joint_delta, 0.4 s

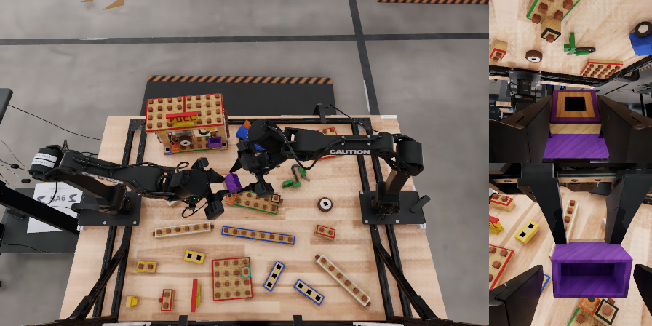R joints -10 102 84 -24 -23 -20, 23 39 231, -27 74 -61, 94 34 0, 66. L joints -8 77 53 -16 -21 163, 12 70 209, 27 -75 -60, 94 34 0, 31. Camera -296 6 1050, 42 1 -91, 0 -100 -1

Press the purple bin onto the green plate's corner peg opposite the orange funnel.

R503507503508502505501 L500500500500500500487
